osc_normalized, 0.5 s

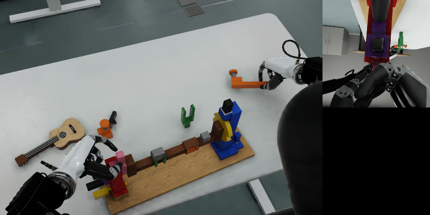R 560 -298 27, 15 62 -77, 98 -17 5, 11, tips -46 127 177, -52 164 195, -52 124 145, -72 130 134, -91 136 124. L 350 174 177, 9 -93 -36, 99 12 -8, 33, tips 52 110 185, 55 179 196, 55 125 144, 76 130 135, 96 133 126. Camera -14 172 858, 56 -15 -82, -26 -97 0

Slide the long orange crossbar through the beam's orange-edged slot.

[-0.061, 0.132, 0.104, -0.084, -0.019, 0.132, 1.00, 0.000, 0.000, 0.000, 0.000, 0.000, 0.000, 0.000, 0.000, 0.000, 0.000, 0.000, 0.000, 0.000, 0.000, 0.000, 0.000, 0.000, 0.000, 0.000, 0.000, 0.000, 0.15, 0.000, 0.000, 0.000, 0.000, 0.000, 0.000, 0.000, 0.000, 0.000, 0.000, 0.000, 0.000, 0.000, 0.000, 0.000]
